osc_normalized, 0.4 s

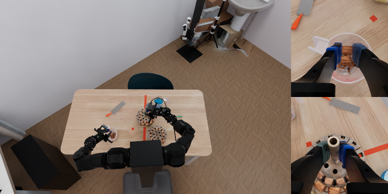R 370 -9 175, 34 74 -58, 91 -41 1, 14. L 257 264 121, 61 -48 -63, -63 -78 -1, 17. Camera -161 -8 1370, 48 -1 -88, -6 -100 -2

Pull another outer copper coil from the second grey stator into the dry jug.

[0.000, 0.000, 0.000, 0.001, -0.003, 0.001, 1.00, -0.010, 0.020, -0.063, 0.000, 0.000, 0.000, 1.00]
